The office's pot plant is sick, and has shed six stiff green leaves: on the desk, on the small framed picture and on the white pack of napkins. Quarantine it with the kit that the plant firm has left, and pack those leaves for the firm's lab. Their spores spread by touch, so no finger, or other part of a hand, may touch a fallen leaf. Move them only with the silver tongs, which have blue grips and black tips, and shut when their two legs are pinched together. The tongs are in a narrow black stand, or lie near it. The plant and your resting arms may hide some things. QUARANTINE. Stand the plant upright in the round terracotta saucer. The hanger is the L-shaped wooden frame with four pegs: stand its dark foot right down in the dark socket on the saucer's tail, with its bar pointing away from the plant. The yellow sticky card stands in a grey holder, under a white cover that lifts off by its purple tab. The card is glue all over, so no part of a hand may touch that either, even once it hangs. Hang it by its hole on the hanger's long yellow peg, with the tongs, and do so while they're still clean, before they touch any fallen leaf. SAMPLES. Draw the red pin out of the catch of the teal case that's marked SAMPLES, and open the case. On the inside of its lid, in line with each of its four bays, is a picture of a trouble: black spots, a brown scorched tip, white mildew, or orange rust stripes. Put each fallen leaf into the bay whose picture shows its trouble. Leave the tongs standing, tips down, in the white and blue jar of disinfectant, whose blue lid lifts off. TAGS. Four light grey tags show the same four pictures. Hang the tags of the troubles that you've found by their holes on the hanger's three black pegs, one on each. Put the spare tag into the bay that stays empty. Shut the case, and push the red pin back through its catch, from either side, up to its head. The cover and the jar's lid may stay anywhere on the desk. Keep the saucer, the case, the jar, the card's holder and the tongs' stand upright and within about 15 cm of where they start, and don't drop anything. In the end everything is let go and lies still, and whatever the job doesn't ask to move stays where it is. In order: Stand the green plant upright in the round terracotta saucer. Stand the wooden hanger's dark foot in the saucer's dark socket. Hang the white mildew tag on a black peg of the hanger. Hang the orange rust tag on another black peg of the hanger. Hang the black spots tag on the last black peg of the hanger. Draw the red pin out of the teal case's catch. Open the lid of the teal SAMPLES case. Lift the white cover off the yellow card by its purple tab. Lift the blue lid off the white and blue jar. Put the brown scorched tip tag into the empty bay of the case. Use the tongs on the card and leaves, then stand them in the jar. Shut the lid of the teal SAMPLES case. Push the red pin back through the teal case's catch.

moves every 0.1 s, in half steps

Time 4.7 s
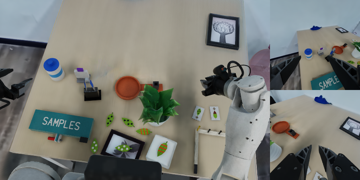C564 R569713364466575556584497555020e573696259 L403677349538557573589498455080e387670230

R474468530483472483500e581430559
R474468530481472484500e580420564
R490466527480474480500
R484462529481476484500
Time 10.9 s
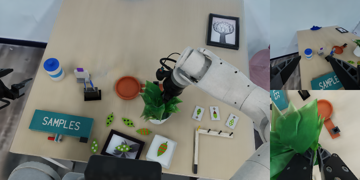C564 R528721346469595496544518588003e594639290 L403677349538557573589498455080e387670230

hold
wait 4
R483494515498510500498
R469492533496522500498
R457492542496526500498
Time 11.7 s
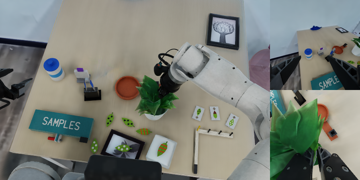C564 R524720351468595498554520582003e590639293 L403677349538557573589498455080e387670230

R456494544496528498498
R458488554498528496498
R459486556500528498498
R458490554502528498498
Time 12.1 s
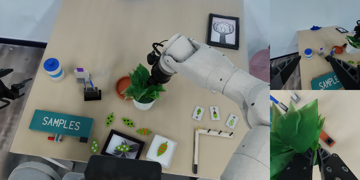C564 R516718361469595503571521567003e581634300 L403677349538557573589498455080e387670230

R458496550502530496498e446486531
R456498548502530496498e446490529
R454496548504530498498
R454498546506530499498
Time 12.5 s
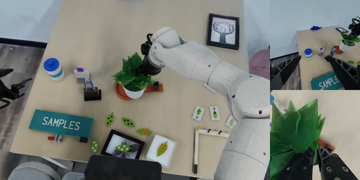C564 R509718370472595511584519551003e572632305 L403677349538557573589498455080e387670230

R457502538504526500498
R470502523502516500498e461482513
R483508509502506500498e473480508
R493510511504504498498
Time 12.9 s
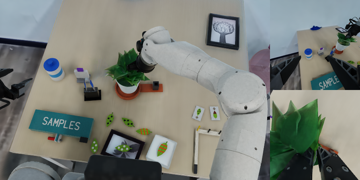C564 R503719376474595517590517539003e565631307 L403677349538557573589498455080e387670230

R495516506
R498524500
R500526498e486498503
R500520500e484494503
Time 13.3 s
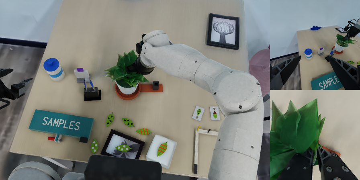C564 R503723376474595517591518538003e563632308 L403677349538557573589498455080e387670230

R500510502
R498504504
R500508500
R500512500
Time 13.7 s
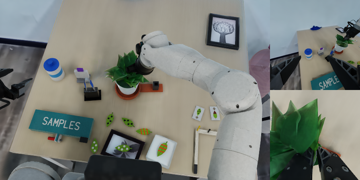C564 R503725376474595518591517539003e562631308 L403677349538557573589498455080e387670230

R500514500e486494503
R500514500e486492503
hold
hold
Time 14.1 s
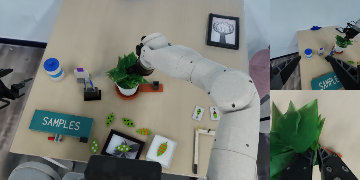C564 R503726376474595518591517539003e561631309 L403677349538557573589498455080e387670230

hold
hold
R500500500500500500514
R500500500500500500514
R500500500500498500511
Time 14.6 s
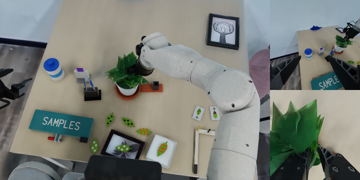C564 R503726376474595518591517539015e560631309 L403677349538557573589498455080e387670230

hold
hold
hold
hold
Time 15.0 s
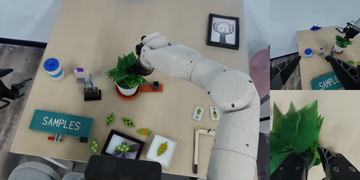C564 R503726376474595518590517539017e561630309 L403677349538557573589498455080e387670230

R506482496
R511464491
R516448495
R516444497
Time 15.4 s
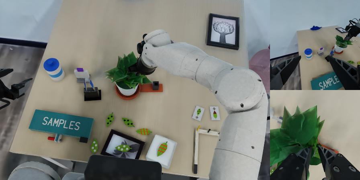C564 R505720374475595517590517540017e564626307 L403677349538557573589498455080e387670230

R516442497
R516442495
R516442497e513452485
R516442497e509452485
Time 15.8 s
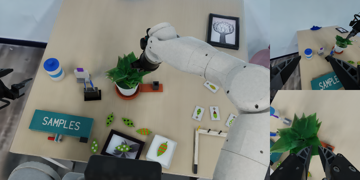C564 R507711372474595516590518539017e567619305 L403677349538557573589498455080e387670230

R516442499
R514444497
R510466499
R502484502
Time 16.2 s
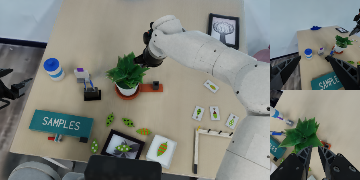C564 R510702372474595517590517539017e569613302 L403677349538557573589498455080e387670230

hold
hold
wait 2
R509500489500488498500
R520504478502474496500
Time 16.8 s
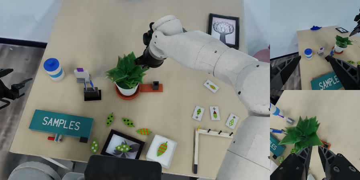C564 R511702370475595516588516546017e571613302 L403677349538557573589498455080e387670230

R530508469502466496500
R531510465502464498500
R531510463502464498500e519478482
R533510463502464498500e508466481
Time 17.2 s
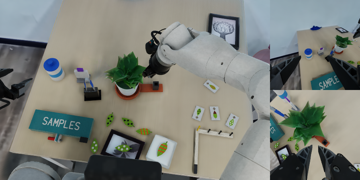C564 R517704363473596510572513568017e576612298 L403677349538557573589498455080e387670230

R536504469504462496500
R532504469504462498500
R533510467504464500500
R533512465504464500500
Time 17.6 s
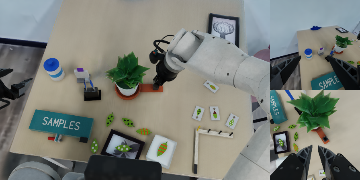C564 R523706356472596505550510586017e579608295 L403677349538557573589498455080e387670230

R533512465504464500500e517486483
R531512465504462500500
R531510467504462500500
R531512465504464500500
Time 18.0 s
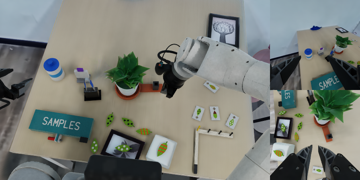C564 R529709349471596500523507597017e582606292 L403677349538557573589498455080e387670230

R533514465504464500518
R531514465504462500518
R531514467504464500510e529510482
R531516465504464500500e531514481
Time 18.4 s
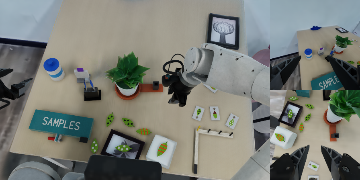C564 R535712342472596496495503600034e586606288 L403677349538557573589498455080e387670230

R529518465504464502500
R531520463502464502500
R529518465504464500500
R531518467504464500500
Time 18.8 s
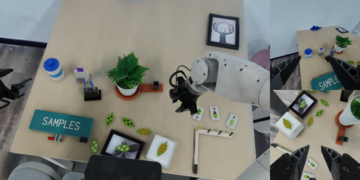C564 R541716335473596491468500595034e590608285 L403677349538557573589498455080e387670230

R529516467504462500500
R531518467504462498500
R529518467504462498500e525516482
R528518470504464500500e526518480
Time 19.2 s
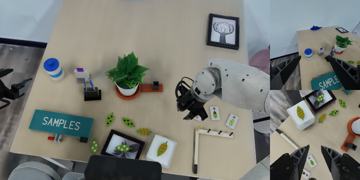C564 R547719329478597488442497581034e594609283 L403677349538557573589498455080e387670230

R527522466504466500500
R529524465504464498500
R527520468502462498500
R530520469502462498500
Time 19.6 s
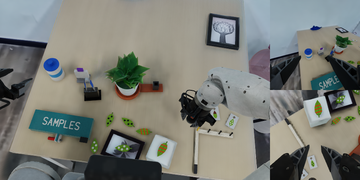C564 R553724322483597485421496562034e597611280 L403677349538557573589498455080e387670230

R529522467504464498500e521516482
R529522467504464498500e522518480
R527524466502464498500
R527524468502466496500
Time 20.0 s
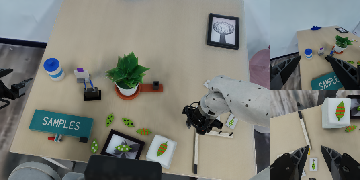C564 R559728316490598484407497538034e600613277 L403677349538557573589498455080e387670230

R516516479500480498500
R513514483498482498500
R517516483500478498500
R516516481500482498500e513516489
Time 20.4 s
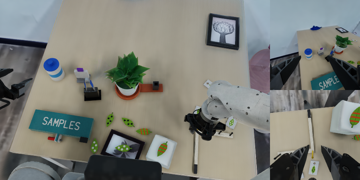C564 R563731313495598483403499523034e601614276 L403677349538557573589498455080e387670230

R513512483500488498500
R507512489500492498500
R503514492
R501514492500496500500
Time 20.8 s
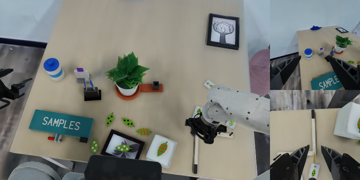C564 R564733311496599483402499518034e602616275 L403677349538557573589498455080e387670230

R503512494
R503512494498498500500
R503514494498498500500
R504510496
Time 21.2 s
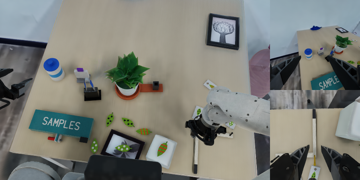C564 R564735310496598483401499516034e602617275 L403677349538557573589498455080e387670230

R502504498
hold
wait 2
R502514496500498500500
R501526494
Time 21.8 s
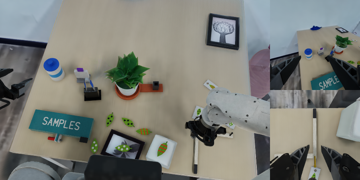C564 R564737310496598483401499515034e602618276 L403677349538557573589498455080e387670230

R499528492
R499524494
R500522496
R500522496
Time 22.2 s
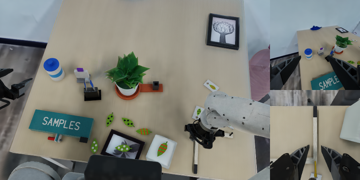C564 R564742309496598483401499515034e602621277 L403677349538557573589498455080e387670230

R500520496
R500516496
R500512498
R498508500
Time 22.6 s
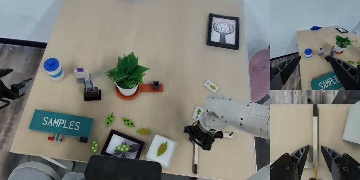C564 R564745308496598482401499515034e602622278 L403677349538557573589498455080e387670230

R498506500
hold
R500502502502498500466
R500500502502498500466
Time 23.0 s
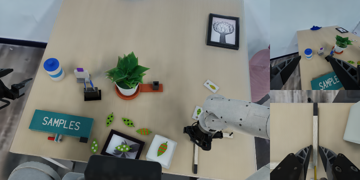C564 R564745308497598483401499514016e601623279 L403677349538557573589498455080e387670230

R500500500500500500481
R500500500500500500490
R502500502500500500490
R502500500500500500490
R500488500
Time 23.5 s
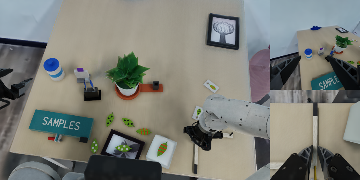C564 R564745308496598483401499515011e602622278 L403677349538557573589498455080e387670230

R500476500
R500468502
R500466502
R500480502e511498483
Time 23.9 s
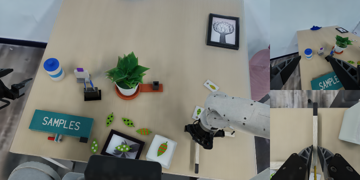C564 R564739308497598483401499514011e603620276 L403677349538557573589498455080e387670230

R502494502e507504489
hold
hold
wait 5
R493484517512494497490
